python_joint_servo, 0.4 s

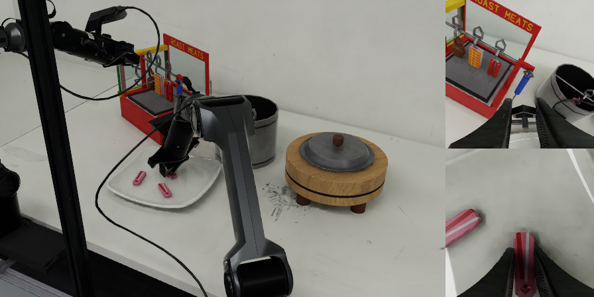R joints 44 132 -101 17 41 -39, 343 115 22, 11 41 -90, 96 -26 0, 17. L joints -10 70 -54 -12 17 -9, 380 230 279, 86 -18 -48, -2 -95 32, 21. Camera -546 -541 711, 76 42 -50, 49 -87 0
right.servo_j([0.772, 2.305, -1.756, 0.290, 0.724, -0.689])
right.gripper.move(0.017)
left.servo_j([-0.167, 1.216, -0.947, -0.207, 0.305, -0.149])
left.gripper.move(0.021)

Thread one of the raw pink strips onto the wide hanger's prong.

right.servo_j([0.758, 2.263, -1.798, 0.303, 0.810, -0.642])
right.gripper.move(0.000)
left.gripper.move(0.000)
